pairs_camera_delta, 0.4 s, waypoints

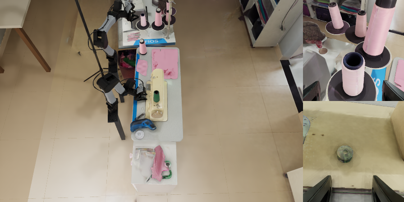R -49 -37 1845, 85 29 43, 0 83 -56, 46. L -132 -726 1878, 83 -18 53, 45 79 -43, 68. Camera 1647, -1 -45 -89

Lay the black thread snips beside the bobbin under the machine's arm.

R: position x=-61 y=+24 z=-73 rotation rx=+1.8 ry=-17.1 rz=-7.0 grip=+1 | L: position x=+0 y=+0 z=+0 rotation rx=+0.0 ry=+0.1 rz=+0.1 grip=+1
